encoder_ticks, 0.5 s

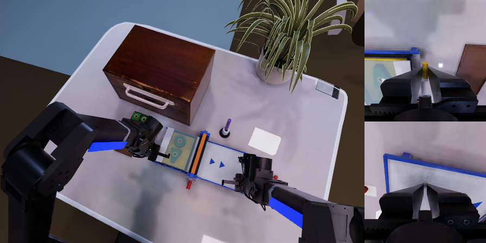R joints 10 125 57 -1 1 -2, 366 -195 39, 23 6 -97, -21 98 1, 5. L joints -18 127 65 -15 2 -17, 355 164 52, 10 -3 -99, 0 100 -3, 10. Camera 225 -25 803, 36 14 -92, 32 -95 -2
2160,3466,2693,2034,2064,2026,5,1849,3488,2785,1879,2065,1858,10

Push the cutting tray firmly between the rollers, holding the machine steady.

2159,3486,2682,2029,2066,2026,5,1828,3487,2795,1892,2141,1850,0
